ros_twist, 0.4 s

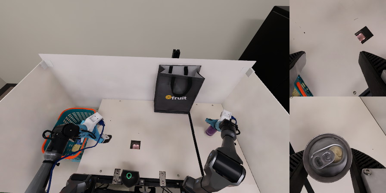R 353 -511 124, 48 -27 -84, -49 -87 0, 56. L 234 211 211, 41 -33 -85, -61 -79 0, 93. Camera -66 -39 886, 65 3 -76, 5 -100 1

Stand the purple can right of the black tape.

right_twist: {linear: {x: 0.001, y: 0.000, z: -0.016}, angular: {x: 0.00, y: 0.01, z: 0.00}}
right_gripper: {position: 0.049}
left_twist: {linear: {x: 0.000, y: 0.000, z: 0.000}, angular: {x: 0.00, y: 0.00, z: 0.00}}
left_gripper: {position: 0.094}
